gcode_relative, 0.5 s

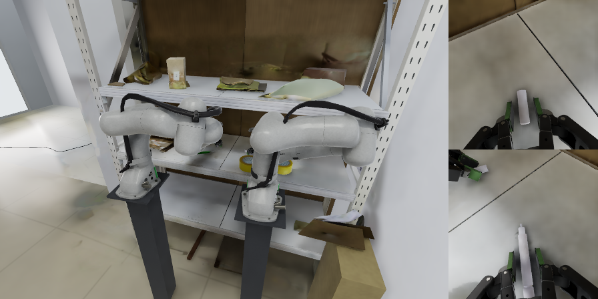R 415 -206 14, 44 52 -73, 77 -64 0, 36. L 482 24 14, 61 -30 -74, -45 -89 0, 36. Camera -785 -302 681, 86 19 -47, 22 -98 0

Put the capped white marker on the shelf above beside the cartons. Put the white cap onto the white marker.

T1 G91 G1 X-0.4 Y0.4 Z2.9 A-0.1 B0.1 C-0.5 S0.3
T2 G91 G1 X-0.2 Y0.3 Z3.7 A0.0 B0.0 C0.0 S0.3
